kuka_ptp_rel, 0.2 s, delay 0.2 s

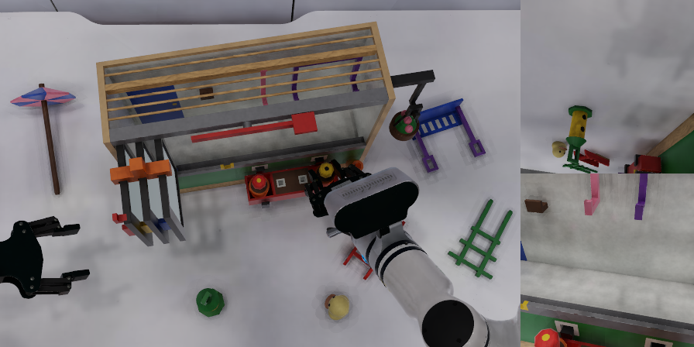R joints 48 93 -1 93 -22 -55 -63, 397 -89 81, 71 31 -63, 40 -92 0, 28. L joints -40 -73 35 -42 129 83 153, 281 240 142, 21 -84 -50, 95 30 -10, 54. Camera 156 4 868, 30 0 -96, -1 -100 0

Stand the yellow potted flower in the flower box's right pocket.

R: PTP_REL {A1 -0.06, A2 0.01, A3 0.01, A4 0.05, A5 -0.04, A6 -0.10, A7 -0.02}
R: GRIP(19.8)
L: GRIP(54.0)
